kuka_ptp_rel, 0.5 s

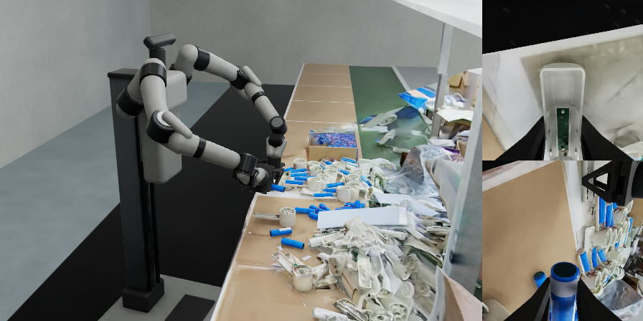R joints -48 44 -63 -84 -54 -46 -2, 435 -42 116, 8 78 -62, 8 61 79, 21. L joints -56 45 -77 -86 -58 -43 -44, 385 184 15, 0 1 -100, 0 100 1, 29. Camera 926 -1647 823, -33 88 -34, 94 35 0

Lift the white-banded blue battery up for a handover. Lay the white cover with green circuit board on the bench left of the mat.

R: PTP_REL {A1 0.08, A2 -0.09, A3 0.10, A4 0.15, A5 -0.24, A6 -0.16, A7 0.16}
R: GRIP(10.0)
L: PTP_REL {A1 0.09, A2 0.04, A3 0.11, A4 -0.12, A5 0.04, A6 0.01, A7 -0.15}
L: GRIP(17.9)
